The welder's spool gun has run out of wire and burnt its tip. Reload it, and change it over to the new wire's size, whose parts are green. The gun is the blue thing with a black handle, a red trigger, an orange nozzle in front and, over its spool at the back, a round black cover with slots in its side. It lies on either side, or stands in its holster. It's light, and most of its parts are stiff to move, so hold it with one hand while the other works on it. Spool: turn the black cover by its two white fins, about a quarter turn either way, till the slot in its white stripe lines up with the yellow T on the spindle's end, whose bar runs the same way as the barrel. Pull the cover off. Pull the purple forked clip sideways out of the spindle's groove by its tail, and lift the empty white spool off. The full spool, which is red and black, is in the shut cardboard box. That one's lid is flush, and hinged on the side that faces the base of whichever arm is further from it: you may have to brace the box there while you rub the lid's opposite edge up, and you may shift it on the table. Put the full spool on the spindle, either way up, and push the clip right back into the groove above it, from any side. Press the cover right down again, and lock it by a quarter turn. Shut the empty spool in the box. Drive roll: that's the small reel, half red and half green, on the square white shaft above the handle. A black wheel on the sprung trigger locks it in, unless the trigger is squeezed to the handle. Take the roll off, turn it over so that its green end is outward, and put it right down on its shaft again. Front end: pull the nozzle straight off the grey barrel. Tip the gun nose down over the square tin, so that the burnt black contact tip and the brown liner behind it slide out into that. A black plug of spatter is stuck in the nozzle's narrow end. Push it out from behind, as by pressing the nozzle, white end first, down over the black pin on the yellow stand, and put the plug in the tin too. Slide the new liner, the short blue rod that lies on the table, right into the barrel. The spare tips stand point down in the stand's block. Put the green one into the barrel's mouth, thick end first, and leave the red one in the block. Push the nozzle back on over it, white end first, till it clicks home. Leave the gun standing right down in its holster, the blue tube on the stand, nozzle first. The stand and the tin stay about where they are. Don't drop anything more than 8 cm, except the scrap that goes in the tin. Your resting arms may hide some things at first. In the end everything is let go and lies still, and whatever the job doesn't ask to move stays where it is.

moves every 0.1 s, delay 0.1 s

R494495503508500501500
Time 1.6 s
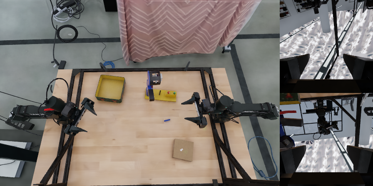C564 R555707321400503493507493401080 L444685298583472452546484588080

R488491506516500501500
R476485512530499502500
R467484517540498503500
R461490525545498504500
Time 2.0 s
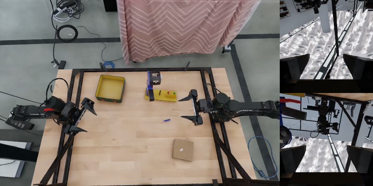C564 R548703324400503493507521403080 L444685298583472452546484588080

R459499529545499503500
R462512536545499503500
R465520539545499504500
R474529539542499504500
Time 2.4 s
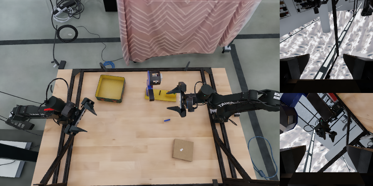C564 R532705336400503492507574434080 L444685298583472452546484588080

R481535537539500503500
R490529528529500502500
R494520518520499501500
R497510509509500500500
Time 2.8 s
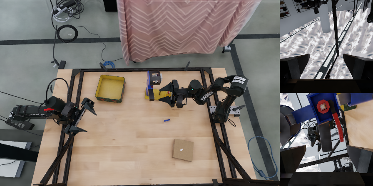C564 R526716349400501491503597475080 L444685298583472452546484588080

R499504503
hold
hold
hold
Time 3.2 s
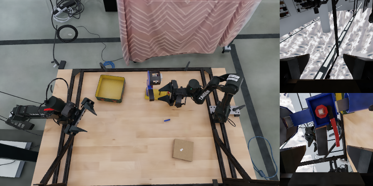C564 R525718350400501491503598481080 L444685298583472452546484588080

R493500500
R485499499500500501500
R478498500
R477498500
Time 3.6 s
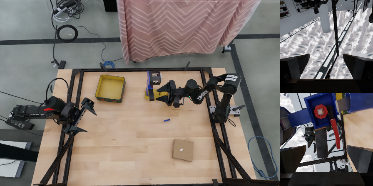C564 R521718349400501491503598481080 L444685298583472452546484588080

R479498499
R482499499500500501500
R490500500500500501460
R497500501500500500460
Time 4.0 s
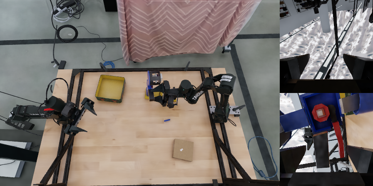C564 R514718349400500491502598481074 L444685298583472452546484588080

R500499500500500500460
R500499500500500501460
R500501501500500500460
R500502501500500499462
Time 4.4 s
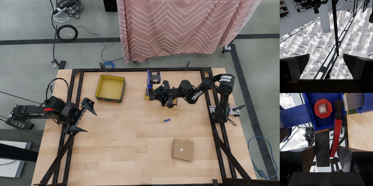C564 R513717349401499490501598481039 L444685298583472452546484588080

R500501501500500500462
R500501501500500500462
hold
hold
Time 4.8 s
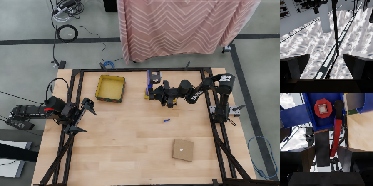C564 R513717349401499490501598481039 L444685298583472452546484588080

hold
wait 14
R500489499
R501478499
R501465499
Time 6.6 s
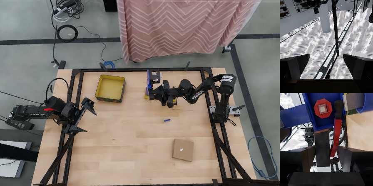C564 R513716349400501490503598480039 L444685298583472452546484588080

R500457497
R500453497
R501455496500500501490
R515456492494506497490
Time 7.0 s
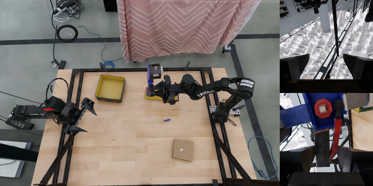C564 R513702349400502491504598480039 L444685298583472452546484588080

R528457488488512494490
R539464482482518489490
R544467480478522487490
R538480479475526485490
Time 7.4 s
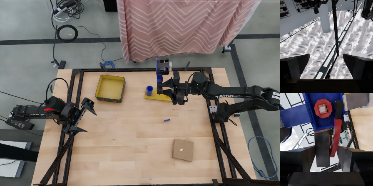C564 R525688344402516509511592462039 L444685298583472452546484588080

R529490479473528484490
R518503479472529483490
R511511480471529483490
R500522481472529483490
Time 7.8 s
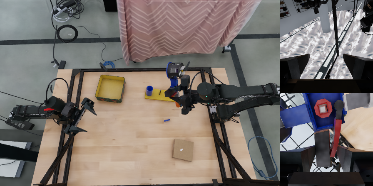C564 R535687336419548534511569428039 L444685298583472452546484588080

R493529482472529483490
R484538482472528483490
R479542482472528484490
R473547484474525485490
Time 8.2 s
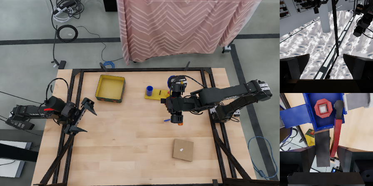C564 R532701329453580537490537408039 L444685298583472452546484588080

R470547485476523486490
R467546488480520489490
R465545489482517491490
R463544492485515492490
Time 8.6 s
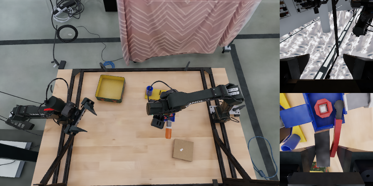C564 R521721324482596522464514408039 L444685298583472452546484588080

R463544493486513493490
R464542495488512494490
R465540494488511494490
R473529495491508496490
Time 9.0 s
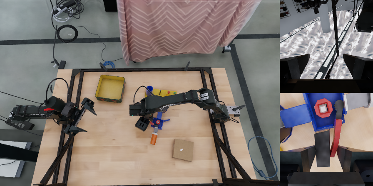C564 R508740321496600507449504414039 L444685298583472452546484588080

R480519495494505498490
R490506497497502500490
R495499498
R498497498
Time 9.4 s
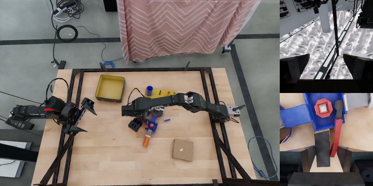C564 R502748320502600501443502418039 L444685298583472452546484588080

R498496498
R498497498
R498496499
R498497499
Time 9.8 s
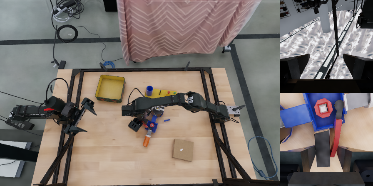C564 R502748320501600501443501418039 L444685298583472452546484588080

R499499499
hold
hold
hold
hold
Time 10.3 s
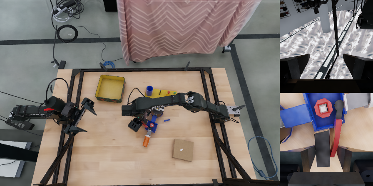C564 R502748320501600500443501418039 L444685298583472452546484588080

R500504500
R500509500
R499511500
R499511500
R500507500
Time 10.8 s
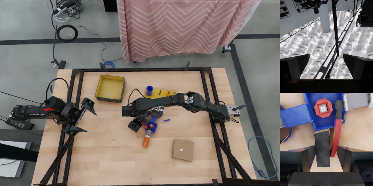C564 R501750320500600500443500418039 L444685298583472452546484588080

R500503500
R500500500500499499540
R500501500500499499540
R501501500500500500534
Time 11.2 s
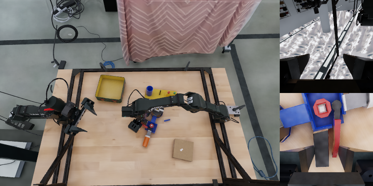C564 R501751320501600500443501418053 L444685298583472452546484588080

R500501500500500500514
hold
hold
hold
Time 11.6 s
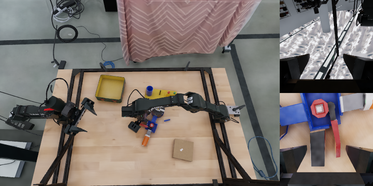C564 R501751320501600500444500417077 L444685298583472452546484588080

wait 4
R501491500 L511509503502500504500
R500481500 L521519507505501509500
R501468502501499502494 L530527509507502513500
R502460504502498504494 L534531510508502515500
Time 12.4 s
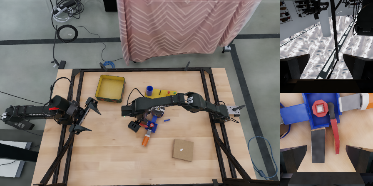C564 R501747320501600500444500417076 L450690300585481450547485587080

R508454514506495513489 L541536513509501517500
R516450523510492522492 L546541515510502520500
R530465527514491526489 L548544516511502521500
R524485517510495516492 L529526510507501512500
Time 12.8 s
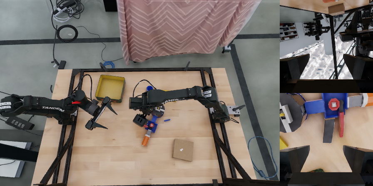C564 R506729326479597508451497413064 L467706306585511448553489584080

R530492517511495517500 L528526510507501512500
R537501517511495518500 L539535513508501517500
R541511517512495518500 L547542516511502520500
R529512511508497512500 L547543517511502520500
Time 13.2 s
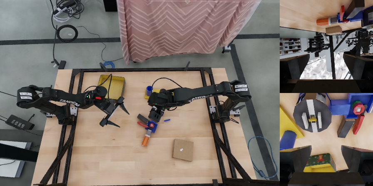C564 R519727334454587519459498409058 L481720311578535449557492582080

R520510507506499507500 L546542516511502520500
R509505503503500503500 L539536513509501517500
R503502501 L532530511507501514500
L526524509506501512500
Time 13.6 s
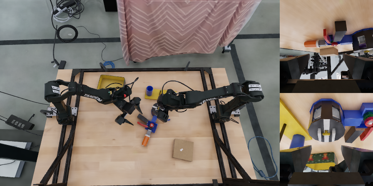C564 R526730336446581523461501408058 L497736317565560453560497580080

L523522508506501511500
L513512505503501506500
L504504501
hold
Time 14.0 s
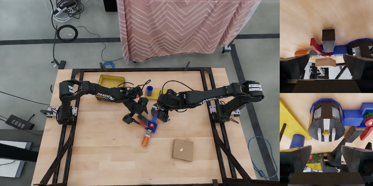C564 R526730336446581523461501408058 L504743320556570456561500579080

hold
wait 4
L501510499
L502518497
L501522496500501499500
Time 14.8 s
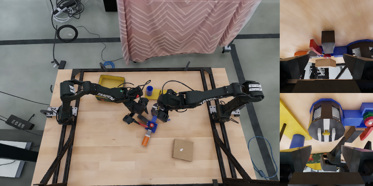C564 R526730336446581523461501408058 L504745320556570456562500579080

L501522497
L501513498500500500460
L500504499500500500460
L500499500500500500460
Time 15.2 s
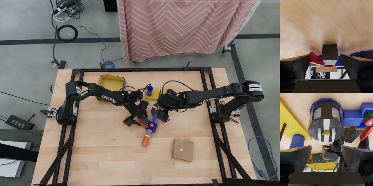C564 R526730336446581523461501408058 L505752319556570455562500578059

L500500500500500500460
L500500500500500500460
L500499500500500500460
L499500500500500500460
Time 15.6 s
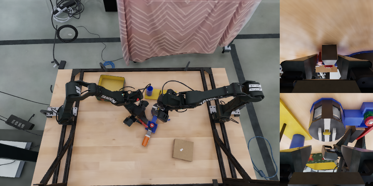C564 R526730336446581523461501408058 L505752319556570455562500578040

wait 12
R495500495498505498500 L496498500500503500490
R490499489496510497500 L491495499500507500490
R482500479492519493500 L483497498500514500490
R476500472490525490500 L477498496500519500490
